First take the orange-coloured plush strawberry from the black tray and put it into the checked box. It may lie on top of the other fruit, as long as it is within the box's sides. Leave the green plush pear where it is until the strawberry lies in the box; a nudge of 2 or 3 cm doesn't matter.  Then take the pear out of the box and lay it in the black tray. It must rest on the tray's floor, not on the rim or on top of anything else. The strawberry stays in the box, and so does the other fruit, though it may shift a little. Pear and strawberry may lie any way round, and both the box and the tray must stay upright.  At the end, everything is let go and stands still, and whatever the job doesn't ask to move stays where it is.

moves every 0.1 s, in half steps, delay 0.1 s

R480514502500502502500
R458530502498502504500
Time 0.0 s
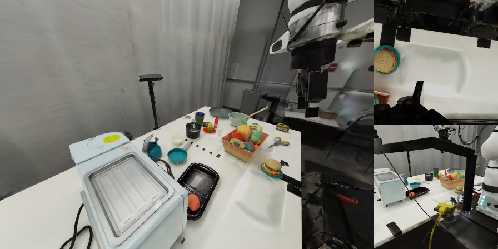C528 R583534320520595478445492417088e661438264

R420558505499506510500
R388580504498510514500
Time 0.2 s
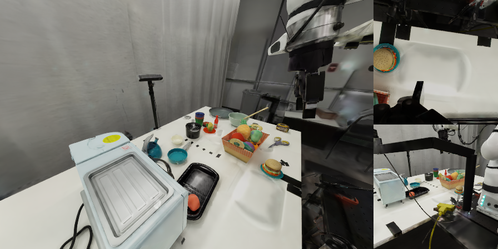C528 R581536321519596478445492417088e659438265

R366598504496514519500
R354608506494518521500
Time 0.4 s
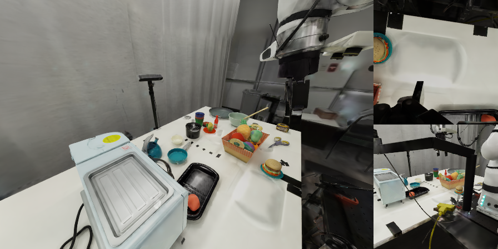C528 R574542321514596478444489418088e655438268

R350612508494520523500
R346610510492522523500
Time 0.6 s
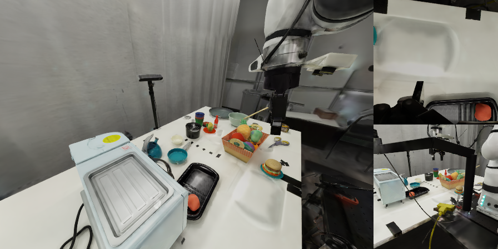C528 R564550321508597476442485420088e649438272

R348612508493522525478
R348614508495522525478
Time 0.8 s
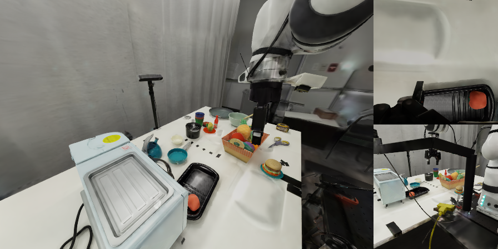C528 R554559321501597475439480423086e642440277

R352618506495520525481
R353622502495518525491
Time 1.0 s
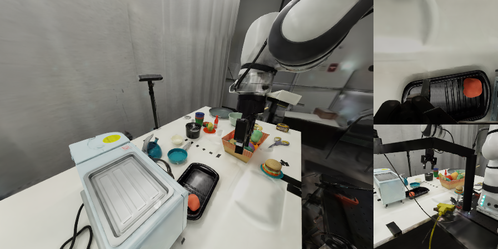C528 R544568321493596474436476427071e634442281

R359628499494514523500
R365634498496512523500
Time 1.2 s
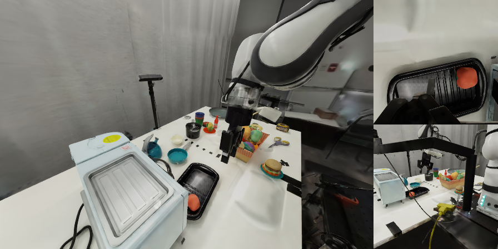C528 R535577321486595473434471430065e626446286

R381632495498508516500
R394628491497506510500
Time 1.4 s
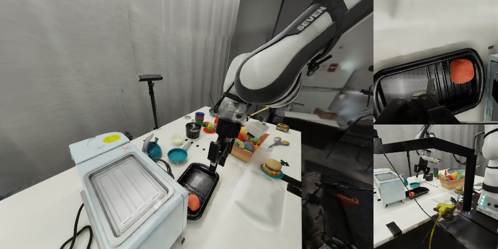C528 R527586320481594473434467432066e618451290

R417608491499502506500
R431588493499502506500
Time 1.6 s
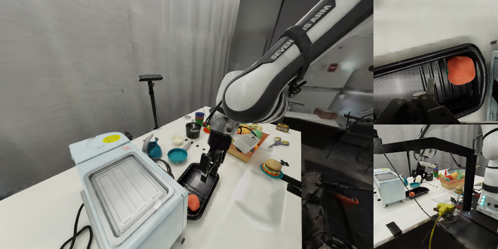C528 R521596318480594473433466433066e611457293

R450552499499502506500
R462524504501502506500
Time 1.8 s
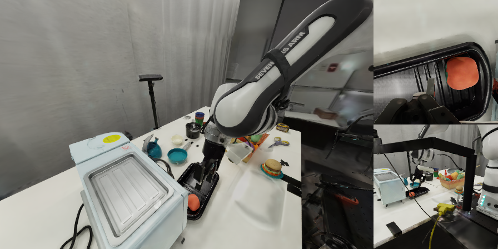C528 R518603317480594472433466434066e607462295

R473502507
R477492507
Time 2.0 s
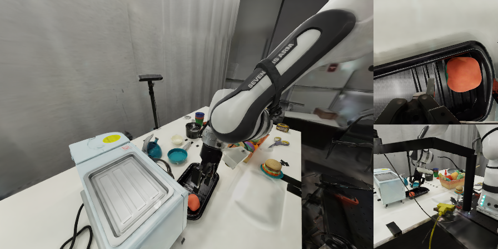C528 R516606317480594472433466434066e605464296

R480492504
R482494504
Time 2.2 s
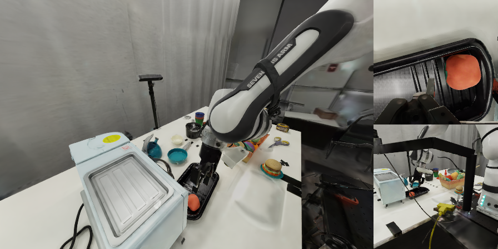C528 R516605317479594472433466434066e605464296

R488496501
R492498501
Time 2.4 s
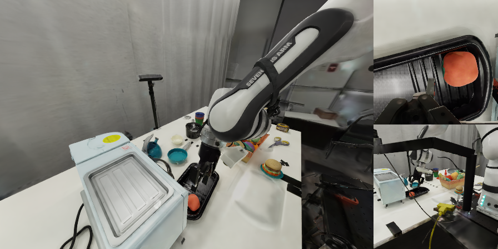C528 R514605317478594473433465434066e604464296

hold
hold
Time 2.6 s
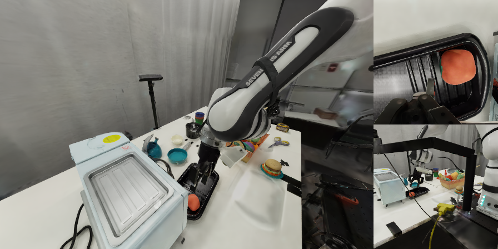C528 R514605317477593473434465434066e604464296

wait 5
R493522495
R485542488
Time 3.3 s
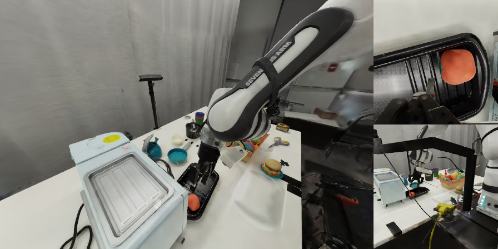C528 R514605317477593473434465434066e604464296

R480558480
R478562478
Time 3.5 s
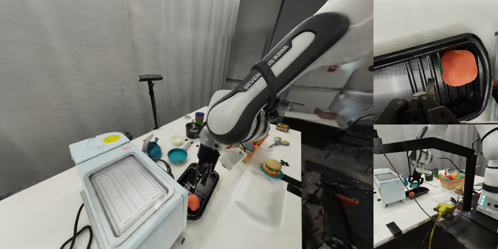C528 R513607317477594473434465434066e603466296

R478556480
R483536488
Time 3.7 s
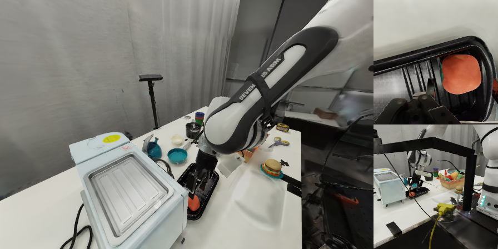C528 R512612315478594473434465434066e600469297

R483526492
R485520494
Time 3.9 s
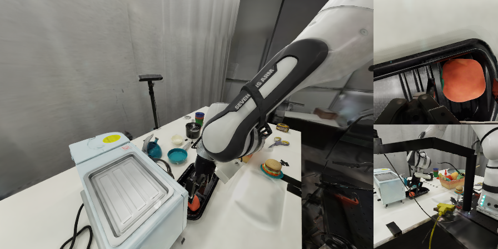C528 R511616314478594473433465434066e598471297

R487516491
R489518491
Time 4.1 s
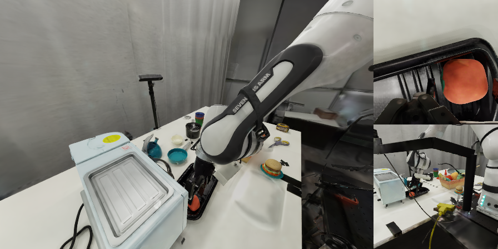C528 R511617314478594473433465434066e598472298

R489514491
R489514491
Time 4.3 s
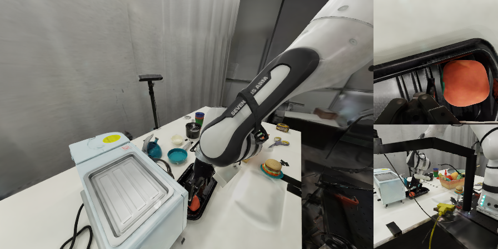C528 R510619314478594473433465434066e597473298

R489514491
R489514491
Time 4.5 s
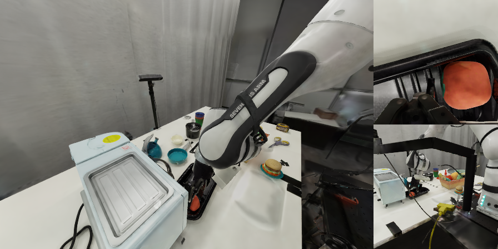C528 R510620313478594473433465434066e596474298

R491510491498500502460
R493504493498500502460
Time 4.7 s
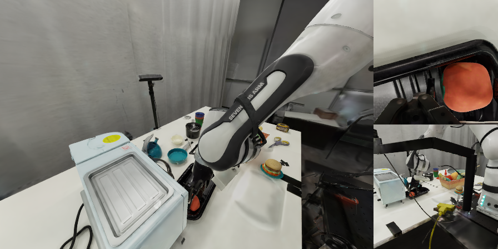C528 R510621313478594473434465434064e596475298

R493500495498500502460
R494498497498500500460
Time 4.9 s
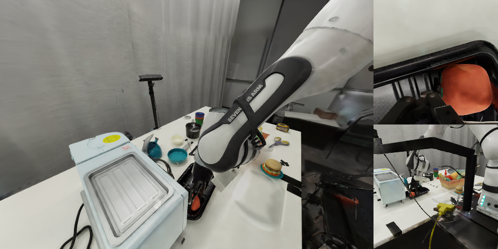C528 R509622313478594473434465434049e595476299

R496496496498500500460
R496498496498500500460
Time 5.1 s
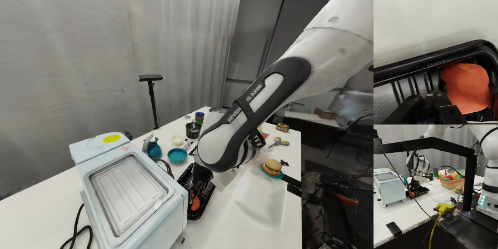C528 R509621313477594473434465434042e595476299

R497498494498500500460
R500498496498500500460
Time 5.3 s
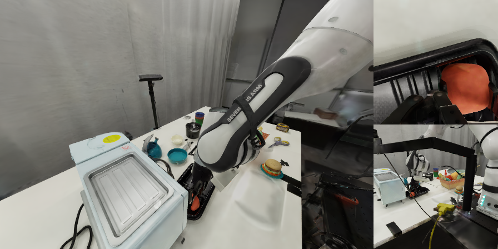C528 R509621313477594473434465434042e595476299

hold
hold
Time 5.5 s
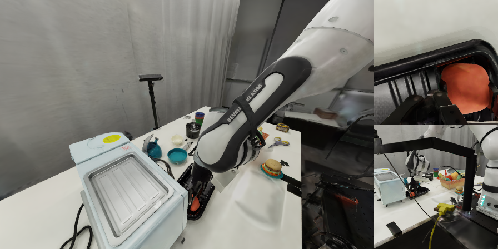C528 R509621312477594473434465434042e595476299

hold
hold
hold
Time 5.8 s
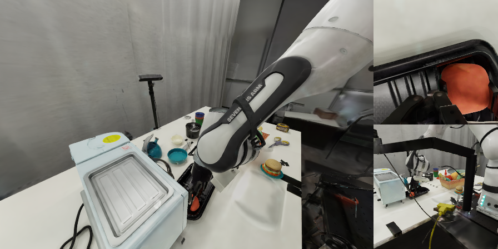C528 R509621312477593473434464434042e595476299

hold
hold
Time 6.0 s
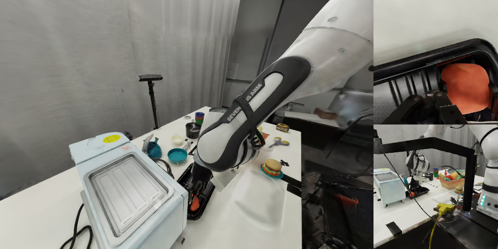C528 R509621312477593473434464434042e596476299

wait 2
R507476505
R513454513
R527412527
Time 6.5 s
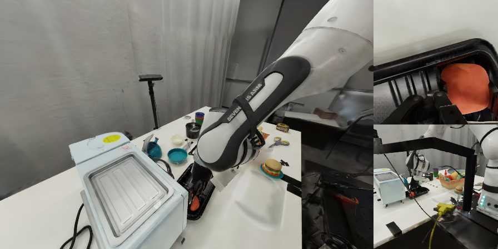C528 R509621313477593473434464434042e596476299

R542374540
R570348555
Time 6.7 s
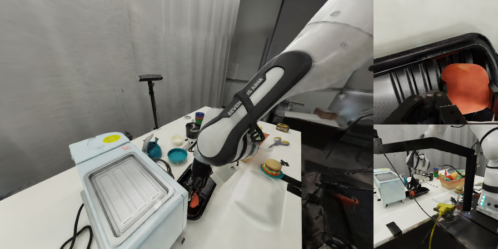C528 R508617314476593472434463435042e598473299

R596336566504500496490
R621344576507508489490
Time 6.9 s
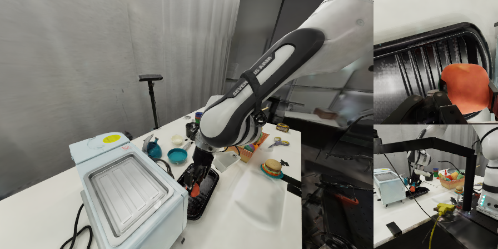C528 R510607319475592471434462436042e602468299

R635360582508516485490
R650386587510526481490
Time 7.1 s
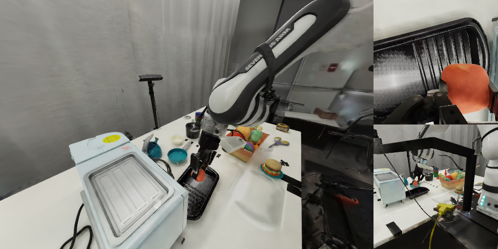C528 R516596327475593473432463437042e609460297

R656408588512532477490
R663434591511536475490
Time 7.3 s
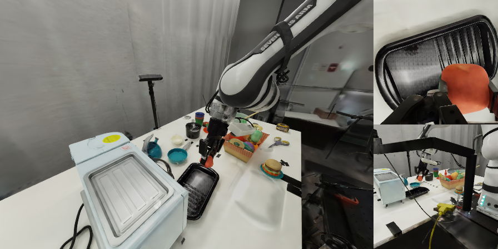C528 R525588335477594477427467440042e616455295

R663454593513540474490
R663470595513542474490
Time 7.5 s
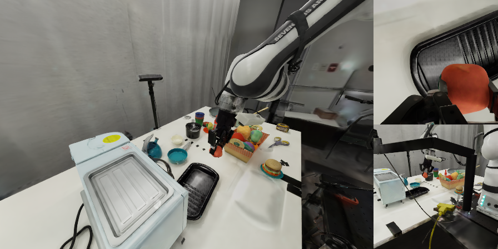C528 R535584343480596481420473446042e621451293

R661482595513544474490
R659486596512544477490
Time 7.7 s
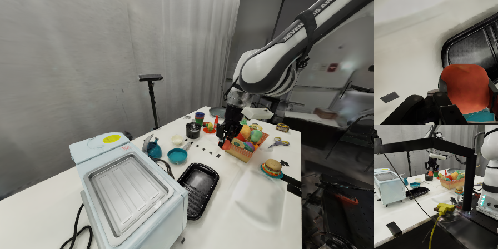C528 R546582352484598486414480454042e624449293

R655488596512544477490
R651490598512542479490
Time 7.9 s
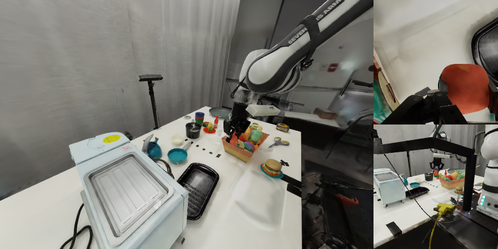C528 R558582360489599491408486463042e627448293

R649494599512540481490
R643508595510534483490
